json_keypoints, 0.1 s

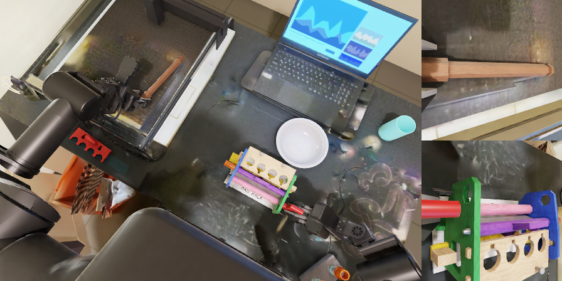R 303 -197 57, 0 69 -73, 100 1 1, 18. L 393 423 58, 48 -6 -87, -14 -99 0, 46. Camera 166 16 899, 24 13 -96, 49 -87 0
{"right": {"points": [302.7, -279.5, 144.3, 284.0, -197.1, 57.0, 322.0, -196.8, 57.4]}, "left": {"points": [335.6, 430.7, 162.5, 388.9, 390.0, 57.6, 398.1, 455.8, 57.8]}}

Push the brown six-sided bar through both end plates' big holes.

{"right": {"points": [302.5, -279.5, 144.4, 292.9, -197.1, 57.1, 312.9, -197.0, 57.3]}, "left": {"points": [337.7, 429.9, 157.5, 390.9, 389.1, 52.6, 400.3, 454.9, 52.8]}}
